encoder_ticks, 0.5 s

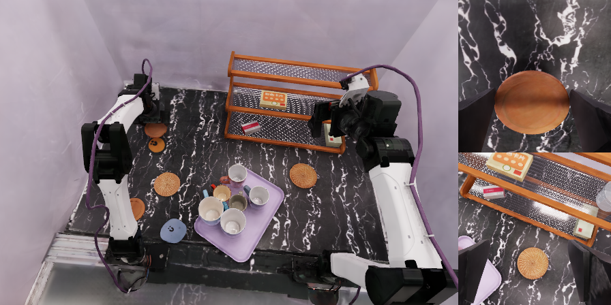R joints 4 74 79 -33 -13 -7, 379 -244 323, 84 29 -46, 32 -95 0, 90. L joints 4 125 100 -38 -2 -2, 500 350 69, 46 7 -88, 12 -99 -1, 87. Camera -93 7 893, 50 3 -86, 9 -100 1
2097,2890,2950,1670,1896,1974,90,2096,3471,3191,1618,2031,2024,87

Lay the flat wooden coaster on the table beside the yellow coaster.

2097,2890,2950,1670,1896,1974,90,2165,3635,3396,1556,2046,2039,77
